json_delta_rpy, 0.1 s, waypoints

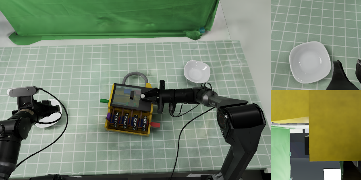R 339 -44 92, 12 93 -35, -99 13 0, 16. L 264 326 197, 64 8 -77, 12 -99 0, 26. Camera -1 -1 860, 44 0 -90, 0 -100 0

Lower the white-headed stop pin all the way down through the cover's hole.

{"right": {"position": {"x": -0.8, "y": 0.0, "z": -4.8}, "rotation": {"roll": 0.8, "pitch": 0.8, "yaw": -0.2}, "grip": 0.00}, "left": {"position": {"x": 0.0, "y": -0.7, "z": -0.3}, "rotation": {"roll": -0.3, "pitch": -0.2, "yaw": 0.3}, "grip": 0.27}}
